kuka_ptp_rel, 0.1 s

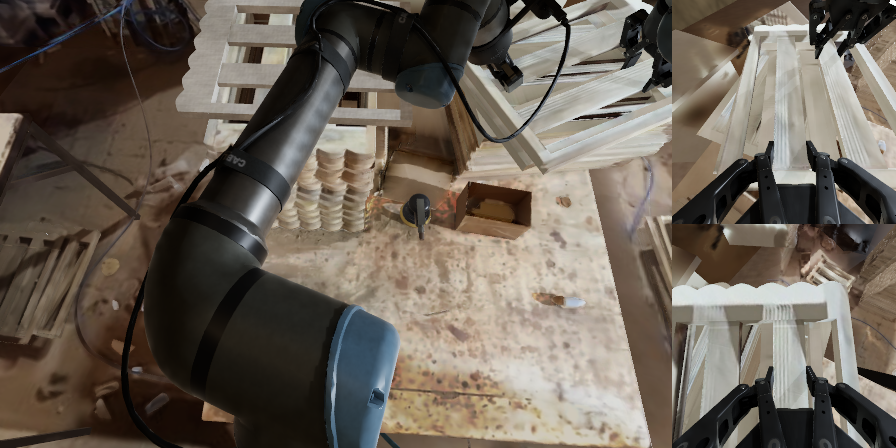R joints -63 -124 -51 -94 74 90, 748 -305 295, 13 -26 -96, -89 -45 0, 50. L joints -109 -130 -53 -61 68 38, 740 -58 296, 26 -52 -81, -89 -45 0, 50. Camera 194 203 829, 40 4 -91, 5 -100 -2

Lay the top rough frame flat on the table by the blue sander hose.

R: PTP_REL {A1 0.24, A2 0.95, A3 -1.44, A4 0.41, A5 0.00, A6 0.26}
R: GRIP(10.6)
L: PTP_REL {A1 -0.09, A2 0.76, A3 -1.28, A4 0.49, A5 -0.03, A6 0.01}
L: GRIP(10.2)
